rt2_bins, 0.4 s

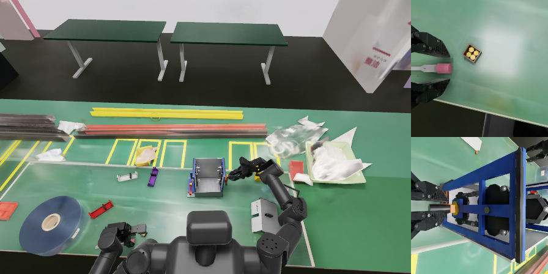R 538 -151 150, -4 71 -70, 100 6 0, 18. L 146 437 45, 1 -3 -100, -98 -19 0, 45. Camera -105 0 1324, 64 2 -77, 4 -100 1

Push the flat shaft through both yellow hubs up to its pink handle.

0 128 128 128 128 128 128 233 128 127 117 128 128 128 145
